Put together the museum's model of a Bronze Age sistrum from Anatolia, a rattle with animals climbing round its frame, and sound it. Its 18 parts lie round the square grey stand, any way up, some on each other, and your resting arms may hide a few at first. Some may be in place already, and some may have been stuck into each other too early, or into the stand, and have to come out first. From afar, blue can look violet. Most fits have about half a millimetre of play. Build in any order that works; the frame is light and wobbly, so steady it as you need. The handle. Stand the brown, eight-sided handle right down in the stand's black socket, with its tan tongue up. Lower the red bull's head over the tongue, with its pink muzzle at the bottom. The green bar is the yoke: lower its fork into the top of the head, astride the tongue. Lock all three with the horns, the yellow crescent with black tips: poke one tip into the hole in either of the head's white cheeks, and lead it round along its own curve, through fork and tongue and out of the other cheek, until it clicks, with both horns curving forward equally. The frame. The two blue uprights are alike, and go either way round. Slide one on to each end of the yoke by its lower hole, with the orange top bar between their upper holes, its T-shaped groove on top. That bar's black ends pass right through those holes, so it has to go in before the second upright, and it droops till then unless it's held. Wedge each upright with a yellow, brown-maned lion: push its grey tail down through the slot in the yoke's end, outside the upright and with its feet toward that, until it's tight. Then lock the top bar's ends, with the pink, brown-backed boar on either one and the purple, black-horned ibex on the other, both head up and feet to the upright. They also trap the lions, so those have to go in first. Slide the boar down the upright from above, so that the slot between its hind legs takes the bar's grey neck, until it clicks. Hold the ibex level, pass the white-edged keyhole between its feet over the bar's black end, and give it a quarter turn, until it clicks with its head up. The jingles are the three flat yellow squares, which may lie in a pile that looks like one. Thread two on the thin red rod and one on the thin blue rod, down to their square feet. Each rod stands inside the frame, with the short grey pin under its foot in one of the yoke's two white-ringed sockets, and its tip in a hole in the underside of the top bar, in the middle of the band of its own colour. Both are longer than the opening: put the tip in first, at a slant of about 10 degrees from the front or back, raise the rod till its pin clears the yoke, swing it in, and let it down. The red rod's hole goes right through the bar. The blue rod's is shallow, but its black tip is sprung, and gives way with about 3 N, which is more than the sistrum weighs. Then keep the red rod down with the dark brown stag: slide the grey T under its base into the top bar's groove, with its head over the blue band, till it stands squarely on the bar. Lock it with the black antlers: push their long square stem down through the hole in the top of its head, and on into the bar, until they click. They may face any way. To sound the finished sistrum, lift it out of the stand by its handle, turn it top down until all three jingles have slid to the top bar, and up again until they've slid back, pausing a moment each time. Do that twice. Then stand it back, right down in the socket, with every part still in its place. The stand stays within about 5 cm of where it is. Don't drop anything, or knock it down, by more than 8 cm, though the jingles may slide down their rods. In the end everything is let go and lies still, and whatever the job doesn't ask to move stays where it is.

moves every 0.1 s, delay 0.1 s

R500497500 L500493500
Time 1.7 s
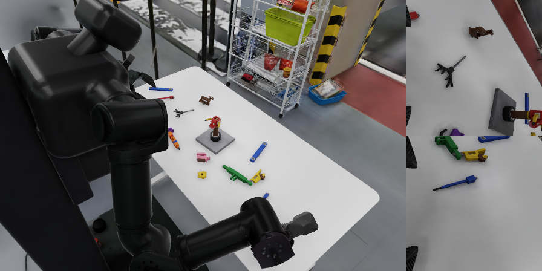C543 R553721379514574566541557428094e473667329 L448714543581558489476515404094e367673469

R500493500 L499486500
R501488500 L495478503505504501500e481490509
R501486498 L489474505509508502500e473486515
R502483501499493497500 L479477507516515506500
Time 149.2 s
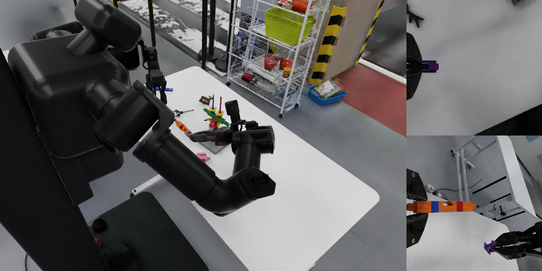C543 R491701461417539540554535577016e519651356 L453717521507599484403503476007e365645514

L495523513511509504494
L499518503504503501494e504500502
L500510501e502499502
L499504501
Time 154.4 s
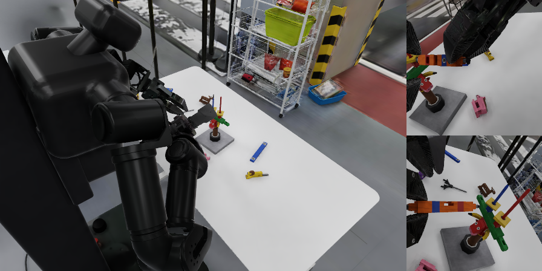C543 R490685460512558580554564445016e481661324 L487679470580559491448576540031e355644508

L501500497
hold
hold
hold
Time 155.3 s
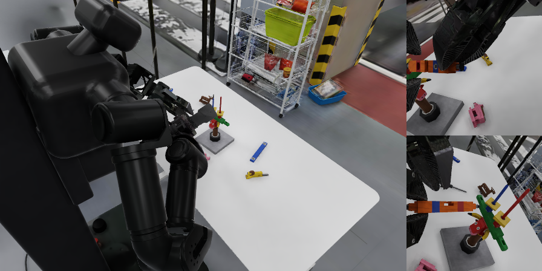C543 R490685460512558580554564445016e481661324 L493682468581558490450577540031e360652505

L514509499
L509506500
L507505499
L504503500
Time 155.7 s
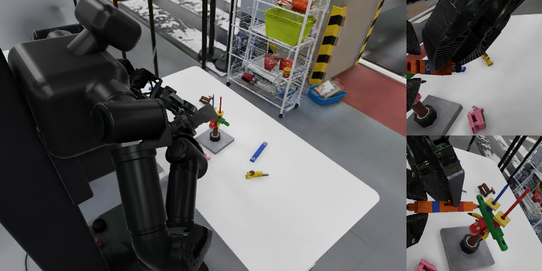C543 R490685460512558580554564445016e481661324 L498685468581558490450577540031e365657503

hold
L500500501500500499469
L500500500500500500469
L499502501500500500478
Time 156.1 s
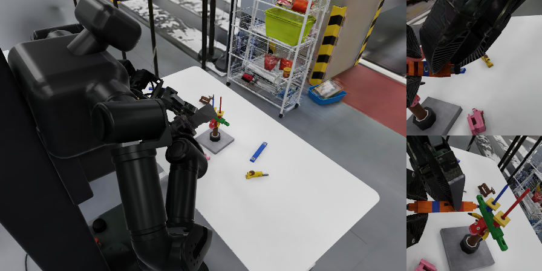C543 R490685460512558580554564445016e481661324 L499686468581558490450577540017e365658502

L500500500500500500484
L500500500500500500484
L500500500500500500484
hold
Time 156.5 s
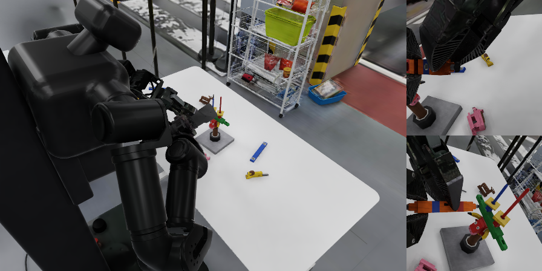C543 R490685460512558580554564445016e481661324 L499686468581558490450577540018e365658502

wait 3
R499500501500499500514
R500500501500499500512
R500500500500500500510
hold
hold
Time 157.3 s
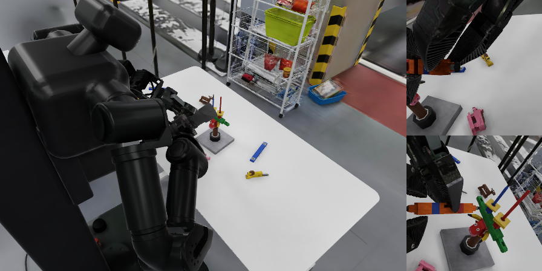C543 R490685460512558581555564446026e481661324 L499686468581558490450577540018e365658502

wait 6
R499496495
R498492490
R498485481
R497480473
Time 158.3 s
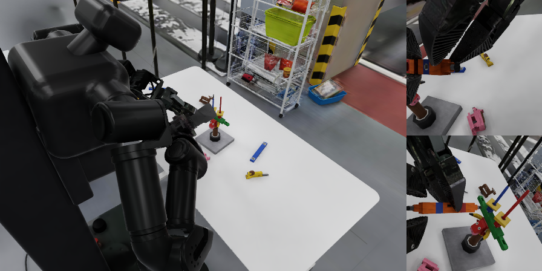C543 R489682456512558580554564445026e482656319 L499686468581558490450577540018e365658502

R497482476
R498486482
R499492490500500499540 L500497500503504500490
R500497497500500499540 L499493500505508500490
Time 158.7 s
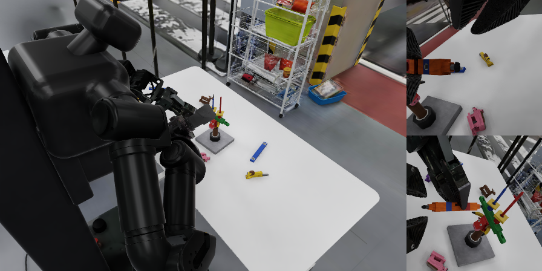C543 R488677448512558580554564445031e482648312 L499686467581558489451577541018e366657503

R500499500501500500540 L500482503511515499490
R501499500501500500539 L500474503516522499490
R501500500500500500528 L504465507521530498490
R501500500500500500517e496504502 L507462510524535497490
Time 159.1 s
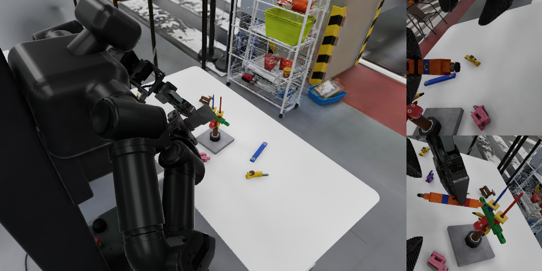C543 R488677448512558581555564446082e482647310 L497680465575561476466568565018e371649513

R501500500500500500506e495504501 L514463518525534496490
R501500500 L516468517523532497490
L520473517521531497490
L523477518520530497490
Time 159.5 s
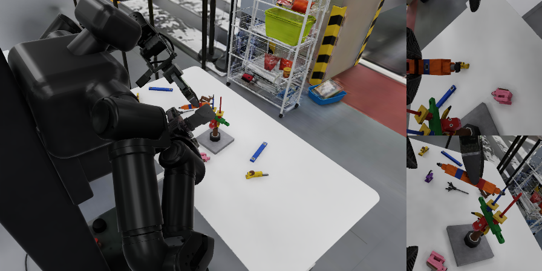C543 R488676448512558581555564446094e481648311 L500668469560570462509542590018e392637525

L525484519517525498490
L524488517514520498490
L520492514511516499490
L518491511509514498490e523479500
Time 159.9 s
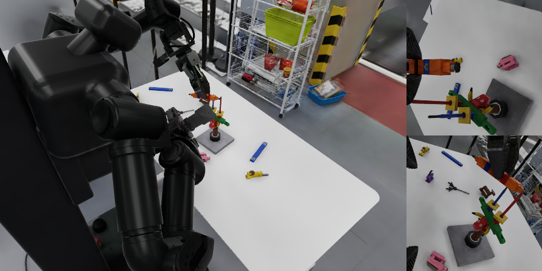C543 R488677448512558581555564446094e481648311 L508665476547578460542520588018e414629526

L517493511509514498490e511466507
L515496512511515499490
L515502514513517500490
L516507515513518500490
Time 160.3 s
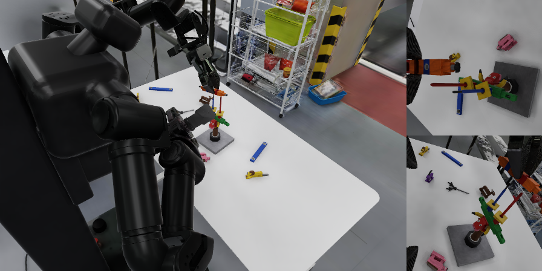C543 R488677448512558581555564446094e481648311 L515662480540582460561508579018e420618527

L510513513509511500490
L504517508505504501490e501489501
L500511502e500495501
L500503503
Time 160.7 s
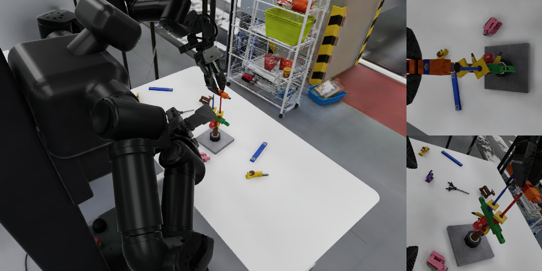C543 R488677448512558581555564446094e481648311 L519667484535586464571501570018e422610528

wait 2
L500501502
L499502504499501499490
L499504502
L499506501
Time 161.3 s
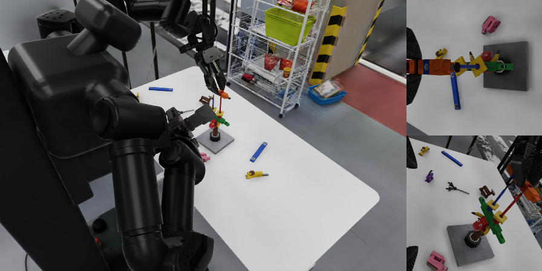C543 R488677448512558581555564446094e481648311 L519667485535586463572500570018e422609528

L500506499
L500506500
L500504500
L500502500
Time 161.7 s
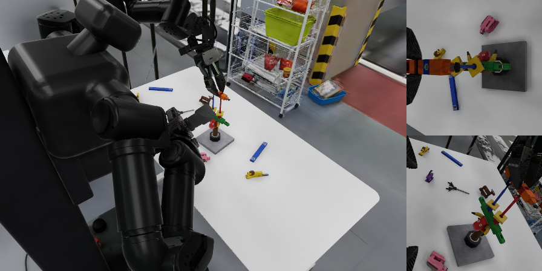C543 R488677448512558581555564446094e481648311 L519669485535586463572501569018e421610528

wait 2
L500502500
L500503500
L500505500
L500506500
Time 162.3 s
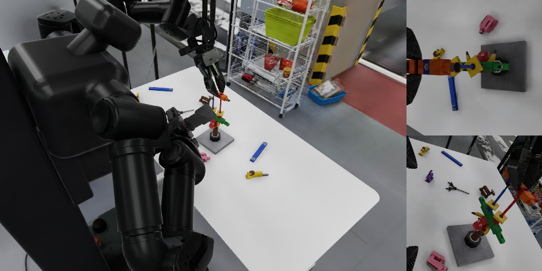C543 R488677448512558581555564446094e481648311 L519670485535586463572501569018e421611528

L500506500
L500504500
hold
hold
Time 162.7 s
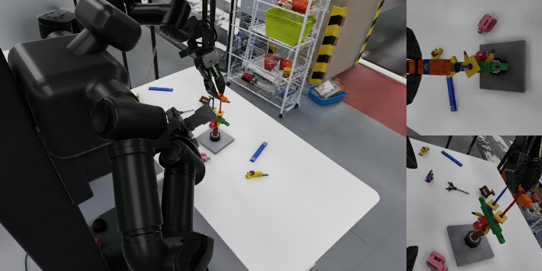C543 R488677448512558581555564446094e481648311 L519672485535586463572501569018e421611528

hold
hold
R503502501499496497460
R506504502499493494460
R515507503498485487460
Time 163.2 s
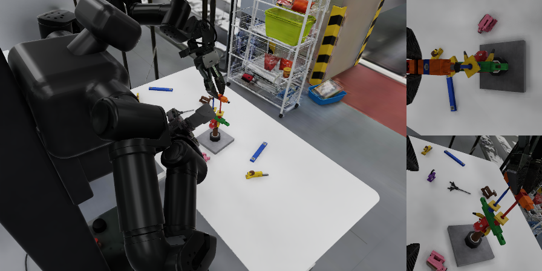C543 R488677448511558581558562447080e484647312 L519672485535586463572501569018e421611528

R520511504496478482464
R532516506494471474479
R536520508493464470488
R539520508493464470500
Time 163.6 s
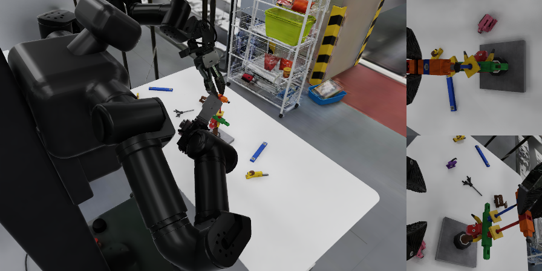C543 R496683450498562578589537473038e502641317 L519672485535586463572501569018e421611528

R537518509494466471500
R530516508495469474500
R524515506494471477500
R522517504494472478500
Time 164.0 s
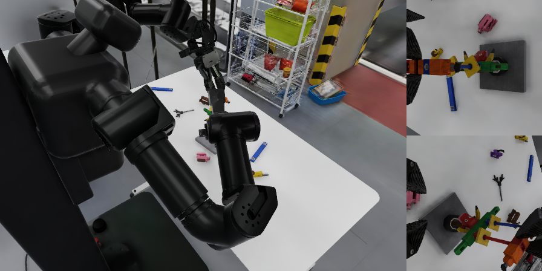C543 R511690454489571569598496520036e516638329 L519672485535586463572501569018e421611528

R524518504494472477500
R523520502493472477500
R523519503494472478500
R526522504493468475500
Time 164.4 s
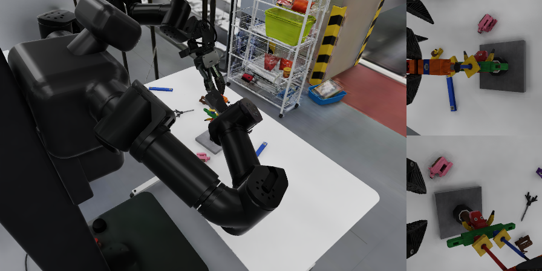C543 R521696456489581558575469558036e523633336 L519672485535586463572501569018e421611528

R531524504492465471500
R532525504492465471500
R533524504492465472500
R531521504492468475500e507502522
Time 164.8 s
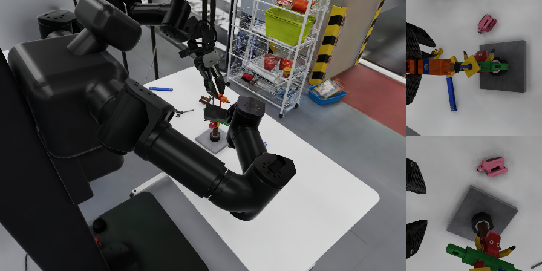C543 R535705459499589545511456589036e528631345 L519672485535586463572501569018e421611528

R529519503493472477500e505502521
R527517504495473477500
R527517504495472477500
R526518504494472478500
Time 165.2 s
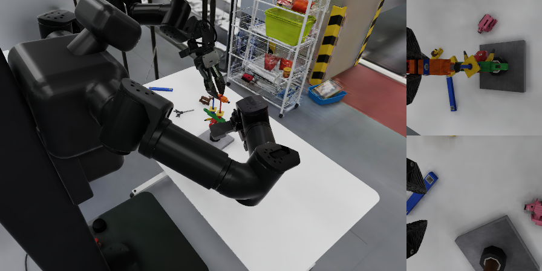C543 R547712461513591540459468585036e531630354 L519672485535586463572501569018e421611528

R526517504493473477500
R524516503494475479500
R521515503495476481500
R516511500496484486500
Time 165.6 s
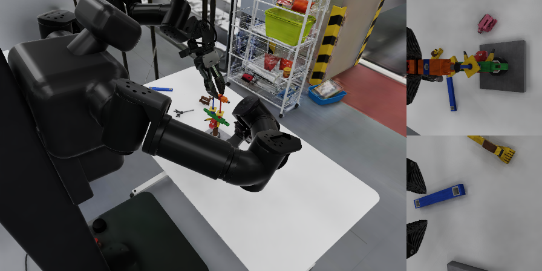C543 R556717464525588541427490567036e533628360 L519672485535586463572501569018e421611528

R508508499497490492500
R503505499498495497500
R501503498
R499502498
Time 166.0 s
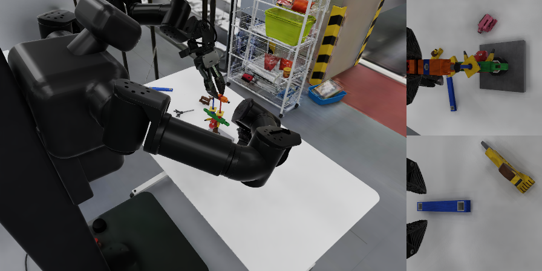C543 R560719464529586542418500557036e533627363 L519672485535586463572501569018e421611528

R499502498
R499502498
R499501498
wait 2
R502507503
R504513506
